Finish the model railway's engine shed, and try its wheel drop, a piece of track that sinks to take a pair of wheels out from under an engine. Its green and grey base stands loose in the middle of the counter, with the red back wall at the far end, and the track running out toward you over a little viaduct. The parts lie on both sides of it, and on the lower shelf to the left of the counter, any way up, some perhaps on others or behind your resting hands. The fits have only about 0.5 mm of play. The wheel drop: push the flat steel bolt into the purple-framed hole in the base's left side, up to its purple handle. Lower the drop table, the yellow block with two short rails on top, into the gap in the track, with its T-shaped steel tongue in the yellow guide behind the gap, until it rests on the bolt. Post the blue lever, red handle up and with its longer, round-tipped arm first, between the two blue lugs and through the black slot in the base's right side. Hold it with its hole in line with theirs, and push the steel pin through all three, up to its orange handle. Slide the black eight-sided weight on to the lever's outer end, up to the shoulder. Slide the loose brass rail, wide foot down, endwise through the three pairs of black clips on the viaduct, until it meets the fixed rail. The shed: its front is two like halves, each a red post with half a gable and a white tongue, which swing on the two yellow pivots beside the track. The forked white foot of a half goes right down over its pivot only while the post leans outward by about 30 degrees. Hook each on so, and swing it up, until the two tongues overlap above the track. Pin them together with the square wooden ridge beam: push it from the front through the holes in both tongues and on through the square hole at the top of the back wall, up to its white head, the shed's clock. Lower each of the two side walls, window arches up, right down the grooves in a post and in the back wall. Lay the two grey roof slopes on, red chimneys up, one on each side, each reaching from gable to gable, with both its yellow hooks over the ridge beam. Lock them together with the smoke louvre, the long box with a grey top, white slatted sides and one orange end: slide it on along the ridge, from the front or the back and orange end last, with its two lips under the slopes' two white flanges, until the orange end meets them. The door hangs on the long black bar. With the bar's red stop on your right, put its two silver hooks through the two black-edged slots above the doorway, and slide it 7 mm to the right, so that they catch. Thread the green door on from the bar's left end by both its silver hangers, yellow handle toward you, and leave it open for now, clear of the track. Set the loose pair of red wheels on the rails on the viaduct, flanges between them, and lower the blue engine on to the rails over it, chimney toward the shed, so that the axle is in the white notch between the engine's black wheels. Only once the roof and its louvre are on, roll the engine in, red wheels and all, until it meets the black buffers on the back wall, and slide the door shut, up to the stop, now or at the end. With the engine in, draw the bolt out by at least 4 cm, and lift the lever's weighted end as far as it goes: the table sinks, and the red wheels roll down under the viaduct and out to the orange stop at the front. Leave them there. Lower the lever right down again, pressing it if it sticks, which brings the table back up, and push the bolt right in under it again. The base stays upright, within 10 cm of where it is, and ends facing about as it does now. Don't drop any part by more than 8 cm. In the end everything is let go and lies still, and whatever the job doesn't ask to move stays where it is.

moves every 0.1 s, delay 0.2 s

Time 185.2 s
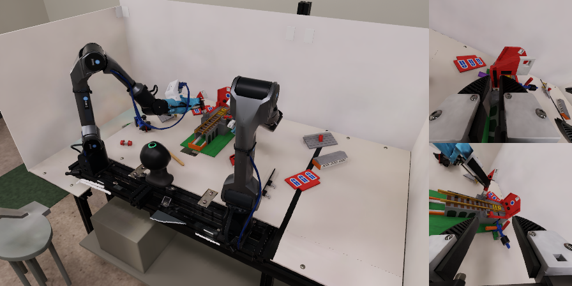C535 R519640502463536585557436552069 L486648530563532570575450456015

L502502500
L502502499
L502502498
L502502498
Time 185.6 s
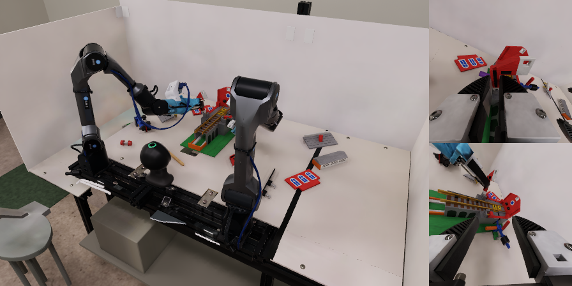C535 R519640502463536585557436552069 L486649530563533570575450456015

L501502498
L502503498
L502504497
L503504497
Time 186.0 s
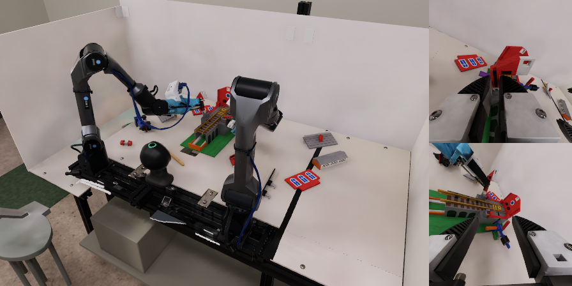C535 R519640502463536585557436552069 L486649530563533570575450457015

L504504498
L504505498
L504505498
L504505498
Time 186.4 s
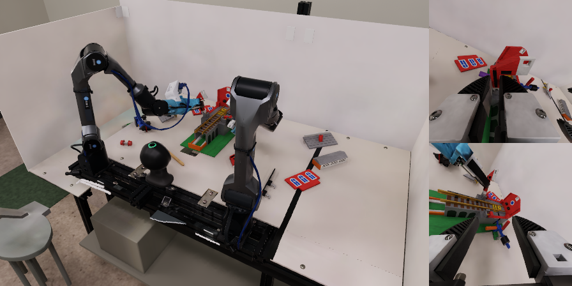C535 R519640502463536585557436552069 L486649530563532571575450456015

L504505498
L504505497
L504505497
L504505497
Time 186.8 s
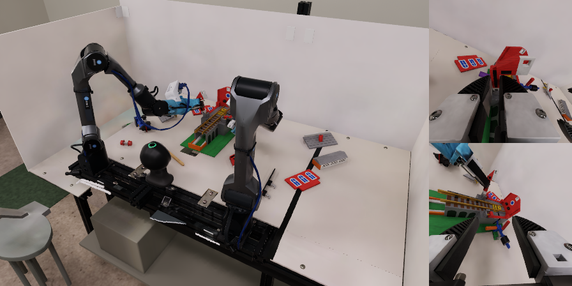C535 R519640502463536585557436552069 L486649530563532571575450456015

L504505497
L504505497
L504505497
L504505497
L504505498
L504505497
L504505497
L504505497
L503504498
L503502499
L502502499500500501490
L502501499
L502500499
L501500499
L501499500
L501498500501500500490
L501498500
L500497501
L500496500
L499496500
L499496499
L499496499
L500497499
L501497498
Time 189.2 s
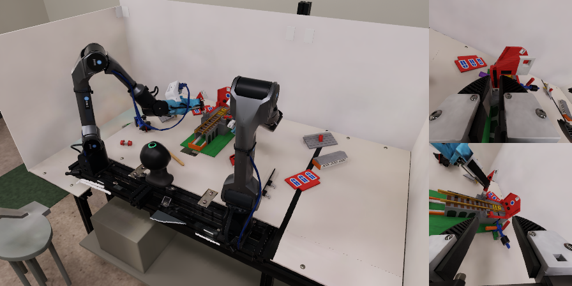C535 R519640502463536585557436552069 L486649530563532571575451456015

L501498499
L502499499
L503499499
L503499499
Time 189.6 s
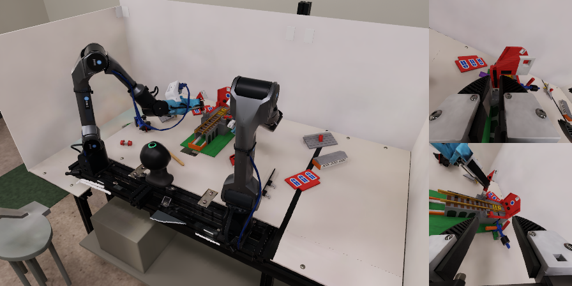C535 R519640502463536585557436552069 L486649530562532571575451456015

L503500499
L503501498
L503501497
L503502497
L503502497
L503503497
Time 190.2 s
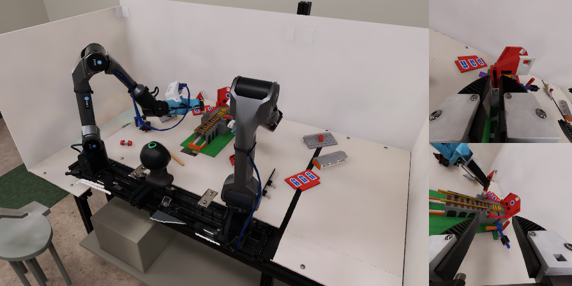C535 R519640502463536585557436552069 L486649530562531572575451456015

L503503497
L503503498
L503504498
L503504499
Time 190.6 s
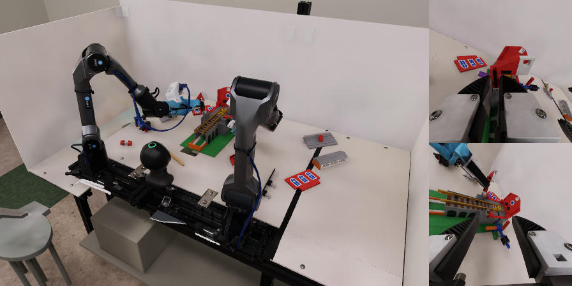C535 R519640502463536585557436552069 L486649530562531572575451456015

L503504499
L502503499
L502502499
L502502499
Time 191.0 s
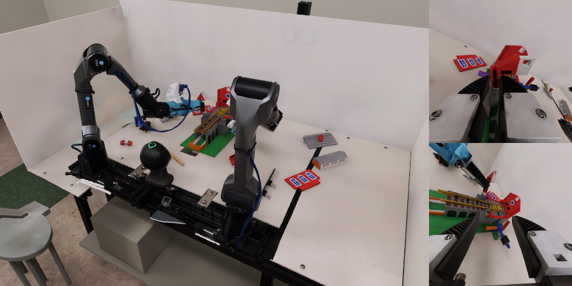C535 R519640502463536585557436552069 L487649529562531572575451456015

L502502499
L502502499
hold
hold
hold
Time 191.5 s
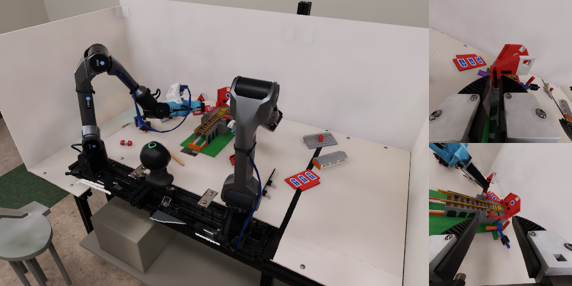C535 R519640502463536585557436552069 L487650529562531572575451456015

hold
L500500499
L500501499499501500490
L500502499
L501502499
L501503499
L502503499
